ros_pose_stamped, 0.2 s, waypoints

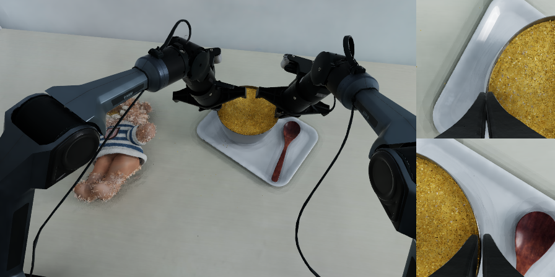R 467 -127 81, 24 24 -94, 2 -97 -24, 4. L 465 23 85, 34 -23 -91, 1 -97 25, 3. Camera 4 -25 677, 52 8 -85, 15 -99 0
right_pose: {position: {x: 0.4669, y: -0.1274, z: 0.0806}, orientation: {x: -0.986, y: 0.007, z: -0.119, w: 0.121}}
right_gripper: {position: 0.0037}
left_pose: {position: {x: 0.4650, y: 0.0229, z: 0.0845}, orientation: {x: 0.977, y: 0.026, z: 0.172, w: 0.122}}
left_gripper: {position: 0.0034}

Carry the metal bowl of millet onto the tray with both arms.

right_pose: {position: {x: 0.4638, y: -0.1260, z: 0.0693}, orientation: {x: -0.987, y: 0.005, z: -0.109, w: 0.119}}
right_gripper: {position: 0.0217}
left_pose: {position: {x: 0.4620, y: 0.0239, z: 0.0757}, orientation: {x: 0.980, y: 0.020, z: 0.162, w: 0.113}}
left_gripper: {position: 0.0221}
